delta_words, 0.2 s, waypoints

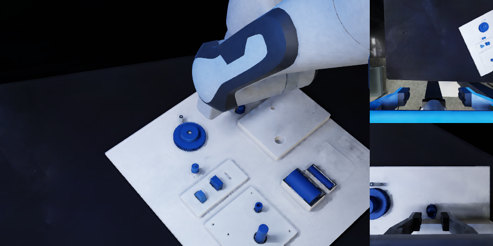R 108 709 527, 0 100 0, 77 0 64, 31. L -269 443 133, 1 100 -4, 97 0 23, 78. Camera 750, 0 83 56, 100 0 0

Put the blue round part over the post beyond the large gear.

R down 9 away 1 tipaway 0 open 2
